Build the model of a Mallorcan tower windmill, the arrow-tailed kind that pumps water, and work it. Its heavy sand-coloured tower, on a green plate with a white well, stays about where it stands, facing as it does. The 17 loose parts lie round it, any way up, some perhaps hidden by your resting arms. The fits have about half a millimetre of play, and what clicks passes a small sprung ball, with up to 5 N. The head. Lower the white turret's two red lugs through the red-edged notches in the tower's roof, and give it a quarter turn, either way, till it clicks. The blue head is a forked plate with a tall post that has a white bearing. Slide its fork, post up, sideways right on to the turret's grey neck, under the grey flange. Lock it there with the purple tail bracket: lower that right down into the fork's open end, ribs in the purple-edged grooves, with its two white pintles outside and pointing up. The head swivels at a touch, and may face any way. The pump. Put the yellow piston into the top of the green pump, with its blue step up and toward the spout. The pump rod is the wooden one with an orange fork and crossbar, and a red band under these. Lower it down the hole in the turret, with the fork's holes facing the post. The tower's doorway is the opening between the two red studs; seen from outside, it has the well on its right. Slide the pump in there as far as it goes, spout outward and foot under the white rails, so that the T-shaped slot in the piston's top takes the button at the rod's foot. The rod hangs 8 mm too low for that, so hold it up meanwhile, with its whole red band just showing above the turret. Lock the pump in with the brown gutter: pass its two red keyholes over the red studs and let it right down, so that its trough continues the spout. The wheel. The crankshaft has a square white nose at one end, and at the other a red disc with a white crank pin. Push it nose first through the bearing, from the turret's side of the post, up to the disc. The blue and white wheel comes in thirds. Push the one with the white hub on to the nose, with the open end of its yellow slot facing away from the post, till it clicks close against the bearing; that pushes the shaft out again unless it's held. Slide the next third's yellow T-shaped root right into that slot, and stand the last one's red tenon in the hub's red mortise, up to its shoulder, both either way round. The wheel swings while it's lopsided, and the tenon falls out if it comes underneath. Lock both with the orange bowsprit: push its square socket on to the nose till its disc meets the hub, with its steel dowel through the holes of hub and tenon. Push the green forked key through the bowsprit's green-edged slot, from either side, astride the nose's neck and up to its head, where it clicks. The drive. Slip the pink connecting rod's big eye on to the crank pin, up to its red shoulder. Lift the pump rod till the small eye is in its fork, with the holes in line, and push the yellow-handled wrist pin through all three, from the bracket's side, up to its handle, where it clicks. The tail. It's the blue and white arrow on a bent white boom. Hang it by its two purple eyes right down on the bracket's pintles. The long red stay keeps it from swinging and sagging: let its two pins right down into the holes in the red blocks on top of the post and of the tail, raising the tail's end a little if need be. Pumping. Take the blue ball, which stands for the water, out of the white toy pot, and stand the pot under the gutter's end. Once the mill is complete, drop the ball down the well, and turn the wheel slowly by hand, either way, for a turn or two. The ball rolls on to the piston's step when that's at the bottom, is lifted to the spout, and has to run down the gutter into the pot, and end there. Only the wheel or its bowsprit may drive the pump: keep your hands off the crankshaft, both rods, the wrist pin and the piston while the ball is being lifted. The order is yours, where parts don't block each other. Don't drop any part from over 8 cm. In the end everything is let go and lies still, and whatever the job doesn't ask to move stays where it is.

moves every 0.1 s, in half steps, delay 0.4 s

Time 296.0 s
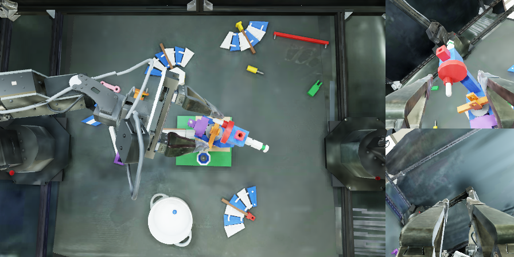C584 R515577191403485481505411546021 L506604260594522474466552421055

L496508501
L497506503
L497504503
L500504503
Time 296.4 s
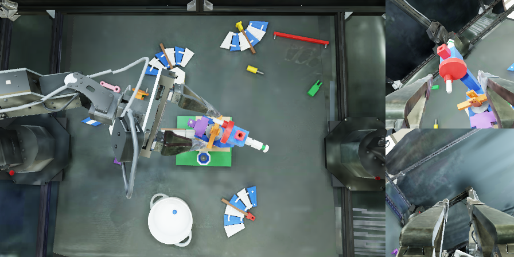C584 R515577191403485481505411546021 L505604261594522474466552422055

L498502501
hold
hold
hold
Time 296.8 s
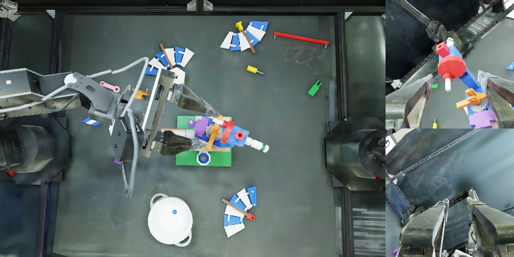C584 R515577191403485481505411546021 L505604261594523474466551421055

hold
L490516522502504509500
L478536545506506519500
L481534548507506518500
L484536551509508519500
L482542553510510523500
L480544560511510525500
L479546564511510525495
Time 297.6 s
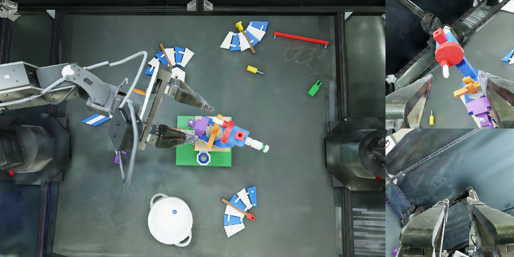C584 R515577191403485481505411546021 L502608265592529472461549422055

L476546564511510525495
L477544562510510523500
L477546565511510525491
L477546565511510525492
